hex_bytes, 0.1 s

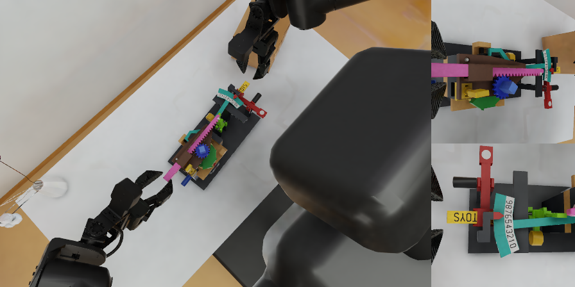R 103 850 388, -7 96 -26, -80 10 59, 33. L -137 809 68, 44 71 55, 78 0 -62, 28. Camera 1049, 0 98 20, 100 0 0

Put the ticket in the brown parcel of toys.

8097FF807800800800A30800800800800800800B2D
